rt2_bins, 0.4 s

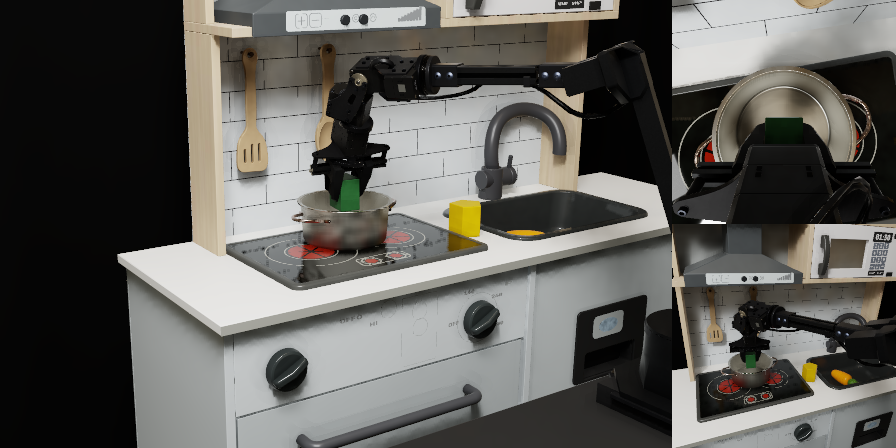R 401 165 75, 41 -10 -91, -19 -98 2, 25. Camera -551 849 355, 79 -55 -27, -58 -82 0

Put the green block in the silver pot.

0 127 129 104 130 129 130 25
